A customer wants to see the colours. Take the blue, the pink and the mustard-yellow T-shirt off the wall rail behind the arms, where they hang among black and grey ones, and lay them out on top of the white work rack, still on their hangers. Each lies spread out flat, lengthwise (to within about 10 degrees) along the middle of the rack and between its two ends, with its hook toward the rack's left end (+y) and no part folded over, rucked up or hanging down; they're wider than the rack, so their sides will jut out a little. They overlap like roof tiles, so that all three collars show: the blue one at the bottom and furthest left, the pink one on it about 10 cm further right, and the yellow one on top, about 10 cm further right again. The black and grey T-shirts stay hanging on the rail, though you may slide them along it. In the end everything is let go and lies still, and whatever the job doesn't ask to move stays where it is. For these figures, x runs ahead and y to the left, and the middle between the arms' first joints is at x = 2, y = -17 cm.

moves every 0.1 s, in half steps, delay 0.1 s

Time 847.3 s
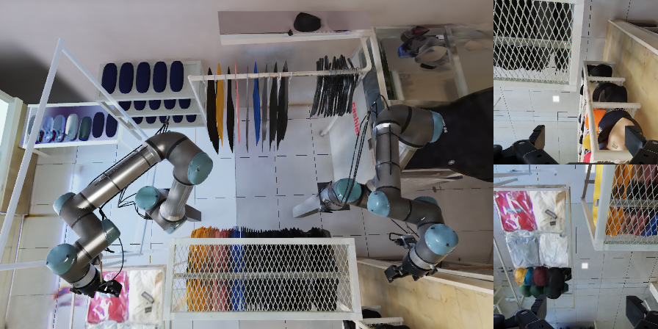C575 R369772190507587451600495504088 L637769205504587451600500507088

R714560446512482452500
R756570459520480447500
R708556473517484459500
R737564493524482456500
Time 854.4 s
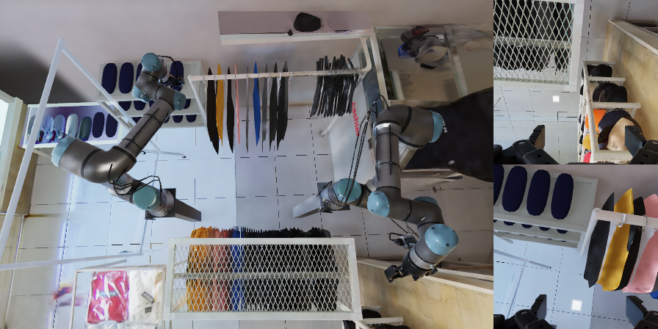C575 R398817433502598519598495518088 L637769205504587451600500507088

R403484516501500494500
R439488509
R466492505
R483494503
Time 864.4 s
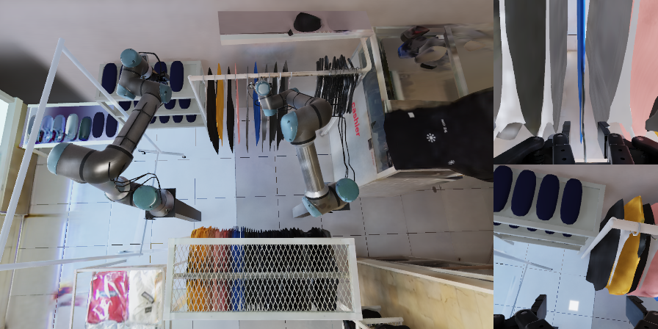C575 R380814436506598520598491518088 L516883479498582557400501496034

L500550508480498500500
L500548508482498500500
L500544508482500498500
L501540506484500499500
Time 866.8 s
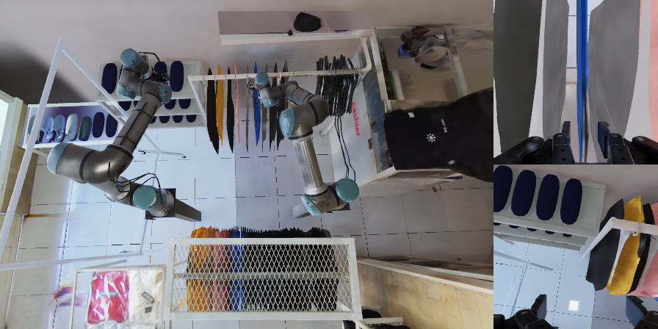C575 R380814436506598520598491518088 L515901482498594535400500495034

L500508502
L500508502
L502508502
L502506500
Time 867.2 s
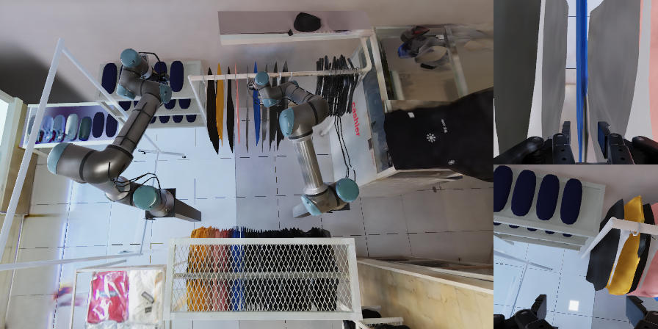C575 R380814436506598520598491518088 L515901482498594535400500495034

L502506500498500500466
L500504500498500500466
L500502500498500500466
hold
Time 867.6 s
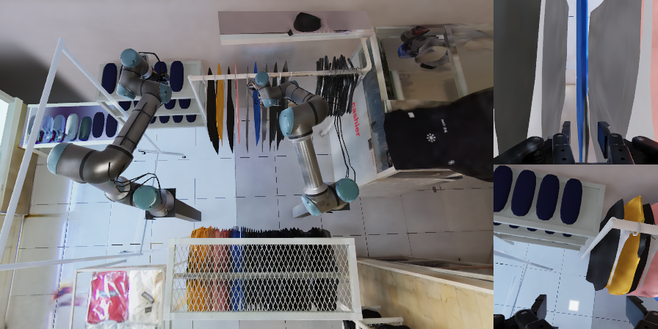C575 R380814436506598520598491518088 L515902482498594534400500495030

L500502500500500500474
L500502500500500500488
L500502500500500500493
L500502500500500500493
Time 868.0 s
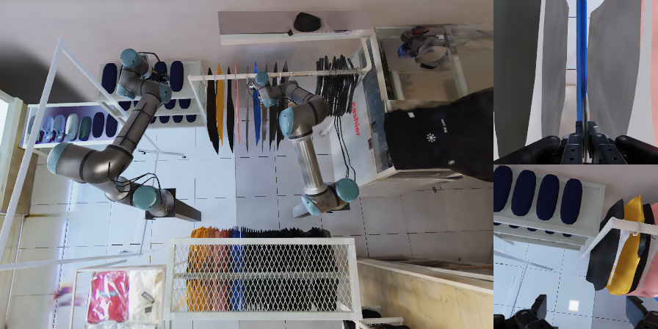C575 R380814436506598520598491518088 L515902482498594534400500495007

L500502500500500500493
hold
hold
hold
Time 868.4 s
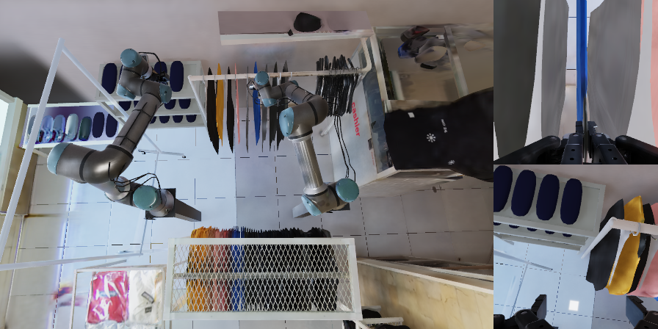C575 R380814436506598520598491518088 L515902483498594534400500495007

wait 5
L500484498
L501468496
L501450488
L502434482496500499493
L501434467494500499493
L501438455492500500493
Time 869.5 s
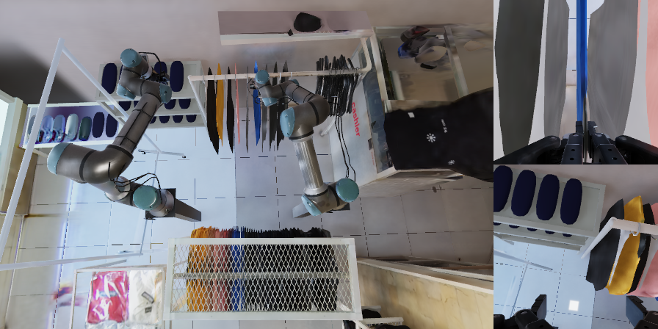C575 R380814436506598520598491518088 L516898481499594533400500495007

L501450449490500500493
L501458449492500500493
L500464451492500500493
L500468453492500500493
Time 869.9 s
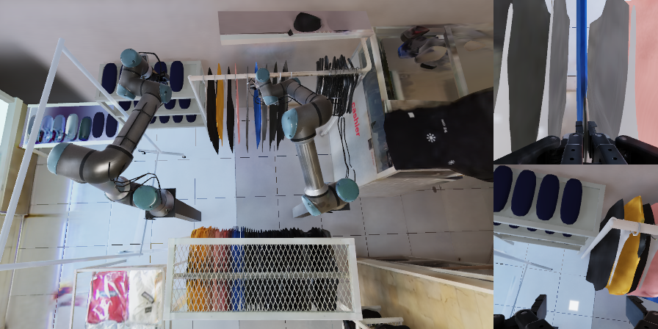C575 R380814436506598520598491518088 L516892476499596529400500495007

L500472453492500500493
L499472455494500501493
L499472455494500499493
L499470455
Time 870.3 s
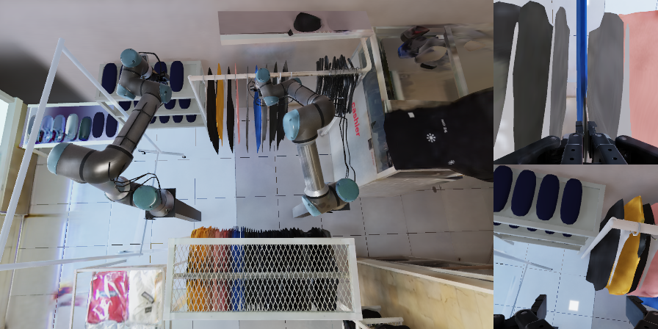C575 R380814436506598520598491518088 L516889470499597526400500495007

L499470455496500499493
L501470455496500499493
L501470455496500501493
L501470455494500501493
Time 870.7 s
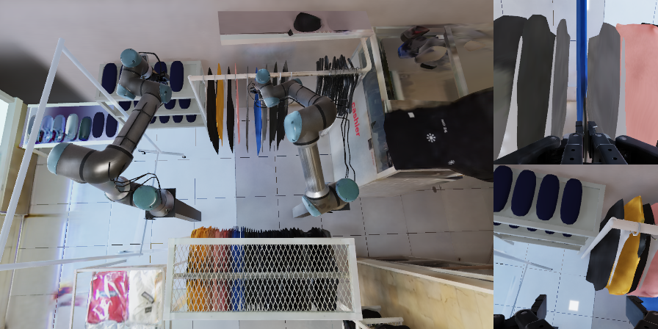C575 R380814436506598520598491518088 L516887466499597524400500495007

L501470457
L501452427494502501493
L502432396
L504414368
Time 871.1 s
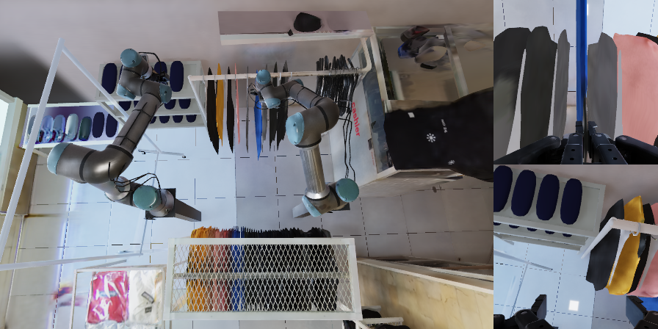C575 R380814436506598520598491518088 L517883459499598521400500495007

L504402349496502499493
L503422380
L504418376
L505414372
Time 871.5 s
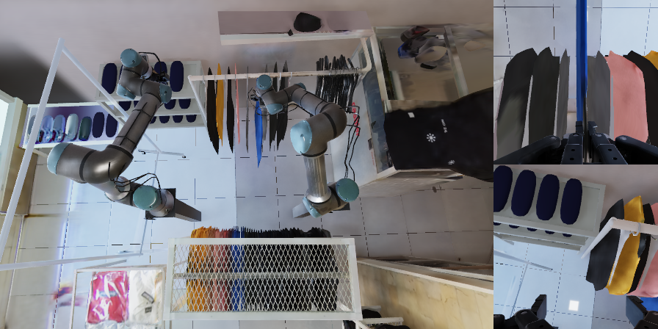C575 R380814436506598520598491518088 L517873443499598520400500496007

L505404360502500500493
L506394348504500501493
L505416380
L506414378506500499493
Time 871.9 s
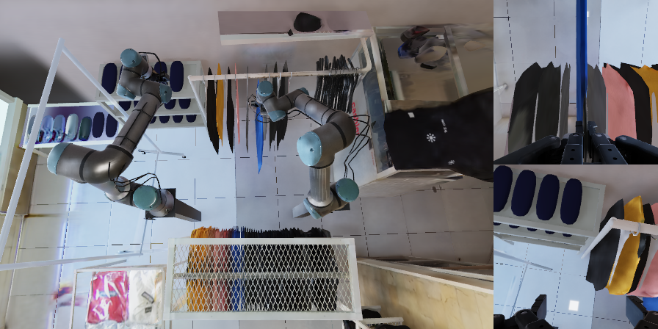C575 R380814436506598520598491518088 L517862427499598520400500496007

L506412375506500499493
L507402362508500500493
L508394350510500500493
L507416383508500502493
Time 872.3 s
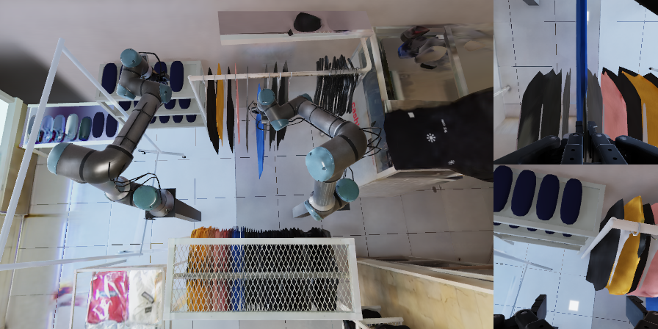C575 R380814436506598520598491518088 L518851412500598522400500496007

L508414379508500502493
L506410377508500500493
L507400364508500500493
L507392352508500500493
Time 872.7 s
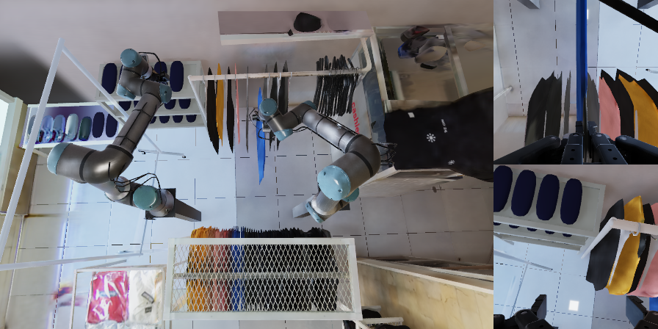C575 R380814436506598520598491518088 L518840397499597525400500497007

L506416385506500499493
L507412381506500501493
L508410377508500502493
L507398364508500502493
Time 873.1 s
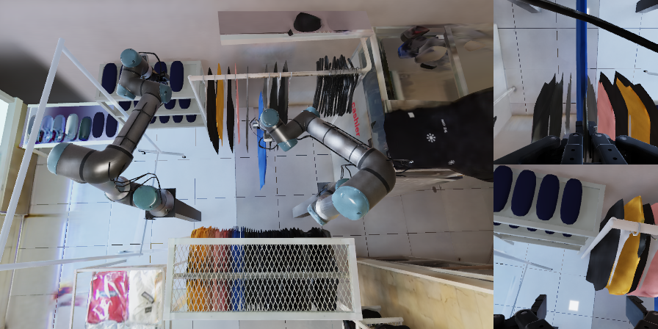C575 R380814436506598520598491518088 L519829382499596528400500497007

L507390352508500500493
L506414385506500499493
L502408386505500505493
L496400387506500511493
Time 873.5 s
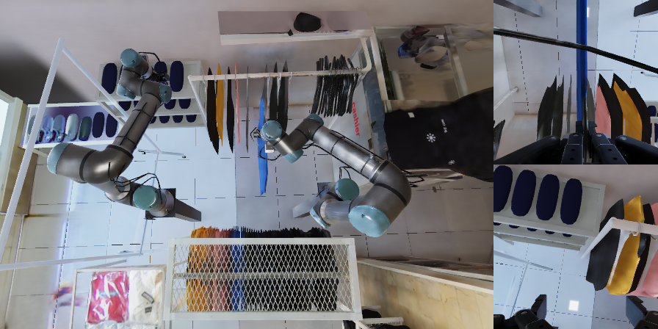C575 R380814436506598520598491518088 L520818366499595531400500497007

L482384382505500524493
L471370379503500533493
L475396407502500529493
L465392413502500539493
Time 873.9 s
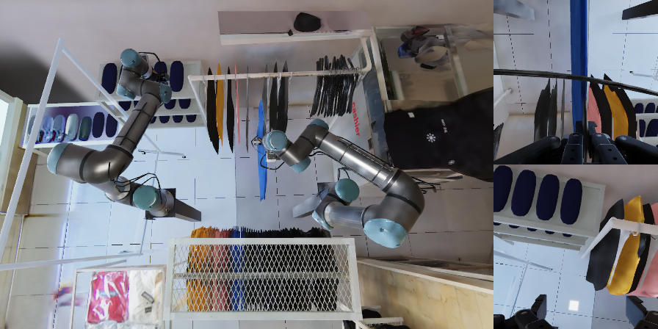C575 R380814436506598520598491518088 L518805352492594532400493497007

L456390417500500547493
L446386425500500555493
L437382431499500561493
L434384437498500565493
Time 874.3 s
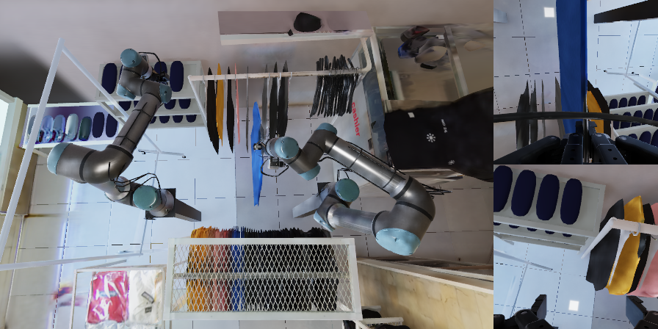C575 R380814436506598520598491518088 L513792342475591533403475497007

L433386441498500567493
L434388445498500567493
L434388445500500567493
L433392449500500567493
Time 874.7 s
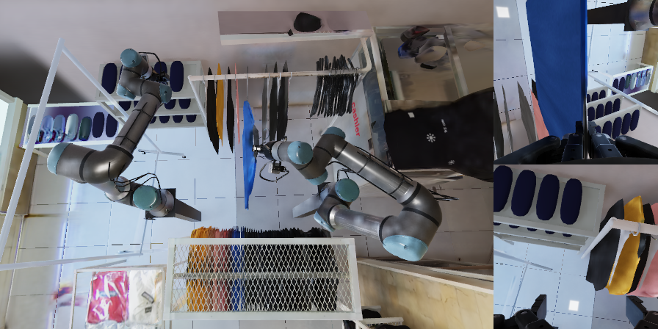C575 R380814436506598520598491518088 L504779336451581532414450498007

L434394453498500567493
L434396455498498567493
L434396457498498567493
L435398459497498569493
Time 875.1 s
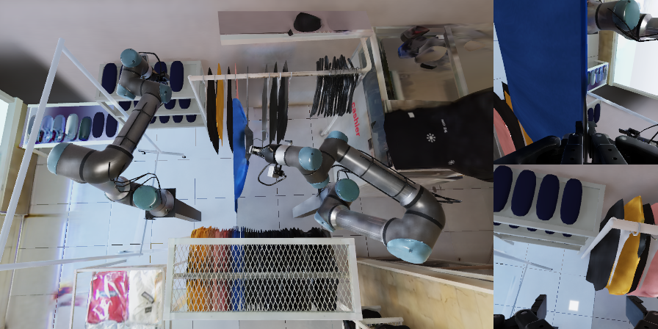C575 R380814436506598520598491518088 L496766330431565532431428498007

L435398459497498569493
L435398459497500569493
L435400458498500567493
L437398458498500567493
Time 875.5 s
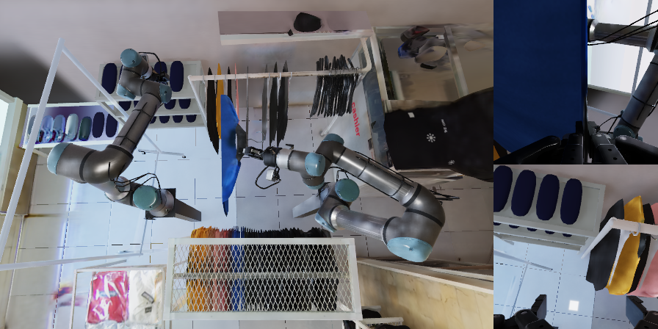C575 R380814436506598520598491518088 L488754326415543531454411499007

L437398458498500567493
L437398458498500567493
L439400458497500569493
L454424468497498553493
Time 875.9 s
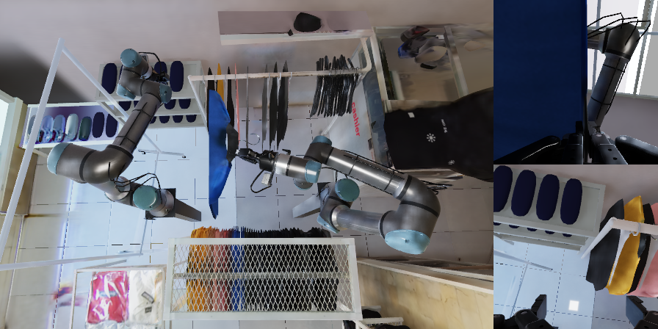C575 R380814436506598520598491518088 L480742321407518531480402499007

L470444477498498536493
L484468486500498520493
L493482492500500510493
L499490496
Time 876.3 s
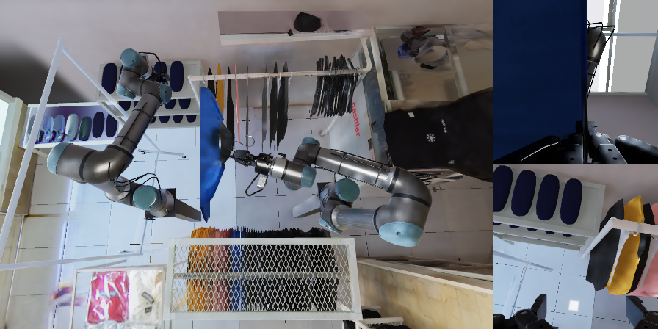C575 R380814436506598520598491518088 L475735318405502530498400500007

L501492496
L502494498
L502496498
hold
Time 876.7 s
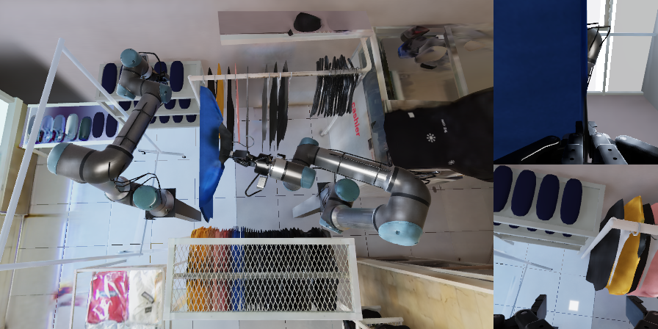C575 R380814436506598520598491518088 L475734318405501531500400500007

hold
hold
hold
L495500497
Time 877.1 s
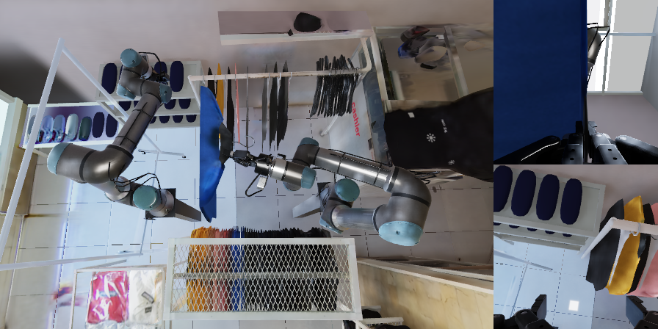C575 R380814436506598520598491518088 L475734317405500531500400500007

L480498488
L455490470497500497493
L428486444495500497493
L400482411493500494493
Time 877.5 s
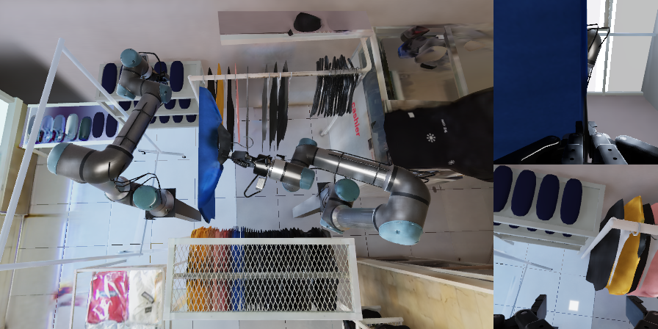C575 R380814436506598520598491518088 L473733316405501531499400501007

L378480372491502492493
L365482326491502492493
L361486278492502490493
L395492314495502493493
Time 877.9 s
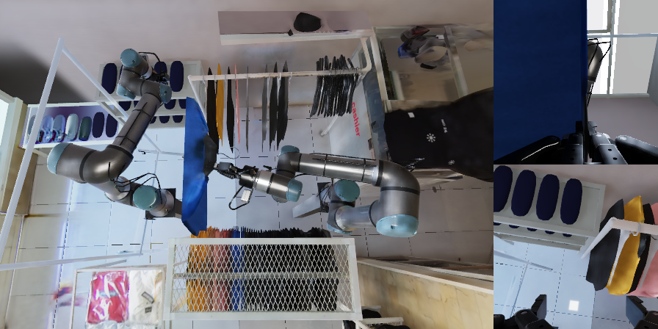C575 R380814436506598520598491518088 L461731305405504531497400503007

L407498277496502491493
L425504239498502491493
L446506284499502494493
L464510239501502494493
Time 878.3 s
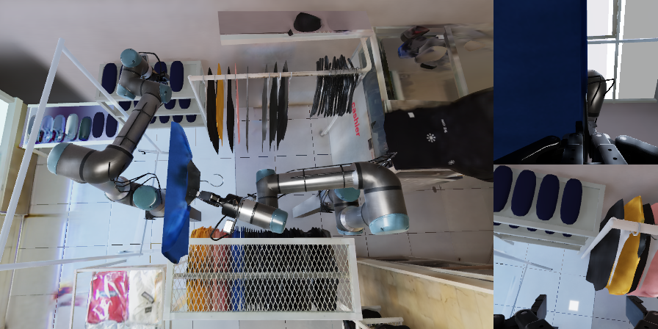C575 R380814436506598520598491518088 L448729280405508532493400506007

L492516202503502495493
L501514257
L529520222
L529516296
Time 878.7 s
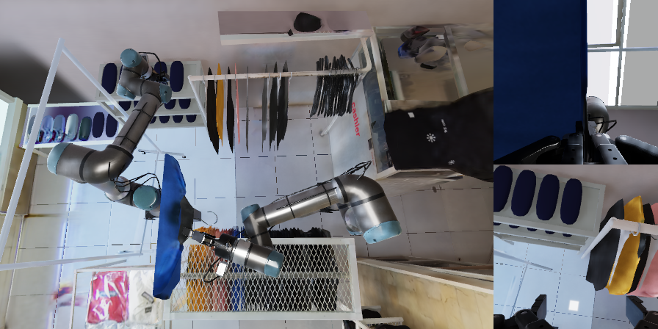C575 R380814436506598520598491518088 L444730245406510532491401505007

L556520267504502499493
L583524248506502499493
L573520295
L593522287506502499493
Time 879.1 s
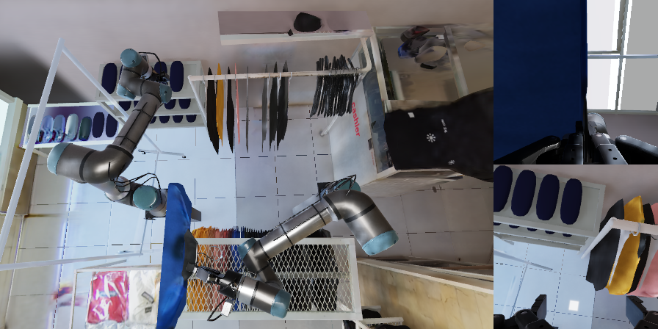C575 R380814436506598520598491518088 L450732217406510533490401504007

L600522301506500501493
L603520317
L586518355
L562514401
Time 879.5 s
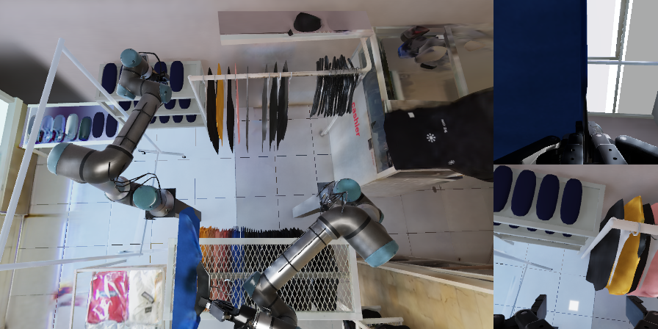C575 R380814436506598520598491518088 L459734195406510534490400501007

L537510442
L519508469
L509506486
L504506493
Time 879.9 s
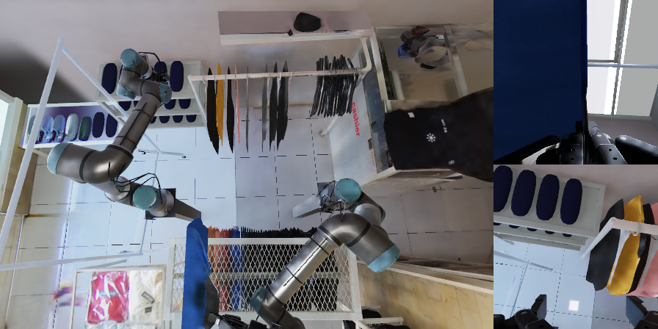C575 R380814436506598520598491518088 L467735184406509534491400501007

L501504496
L501504496
hold
hold
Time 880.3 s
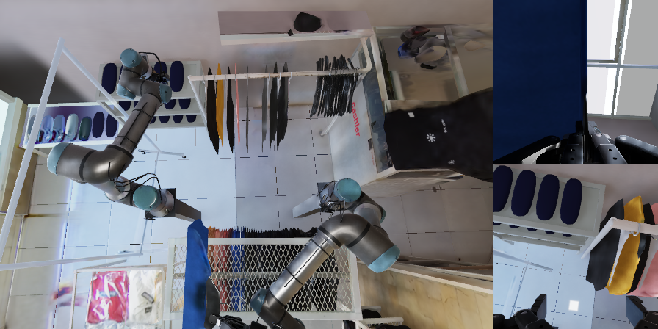C575 R380814436506598520598491518088 L467736183406509534491400501007

hold
hold
hold
hold
